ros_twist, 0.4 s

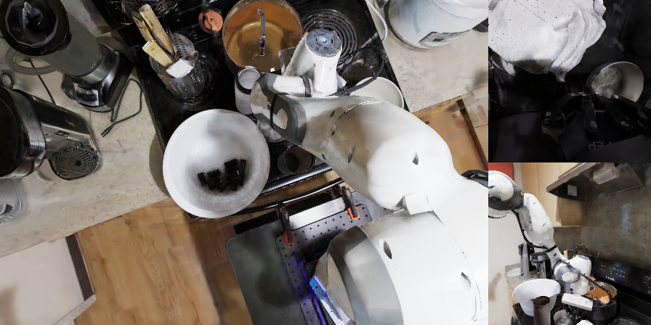R 510 -27 34, -10 14 -99, -60 78 17, 4. Camera 351 167 916, 6 -3 -100, -37 -93 0

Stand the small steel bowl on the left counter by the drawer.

twist: {linear: {x: -0.002, y: -0.015, z: 0.070}, angular: {x: 0.00, y: 0.00, z: 0.00}}
gripper: {position: 0.000}
